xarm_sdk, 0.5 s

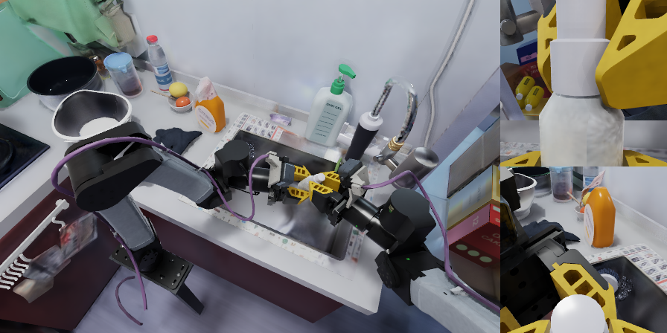R 265 -16 225, 41 91 -10, 91 -41 0, 21. L 273 3 183, 29 -96 -2, -93 -27 -24, 31. Camera -82 -16 717, 53 25 -81, 42 -91 0
right.set_servo_cartesian([264.6, -15.6, 224.9, -179.5, -84.1, 65.3])
right.set_gripper_position(196)
left.set_servo_cartesian([273.2, 3.0, 182.9, -95.6, -76.2, -157.8])
left.set_gripper_position(284)

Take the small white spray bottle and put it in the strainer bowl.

right.set_gripper_position(562)
left.set_servo_cartesian([274.5, 2.8, 184.6, -95.6, -76.2, -157.8])
left.set_gripper_position(0)
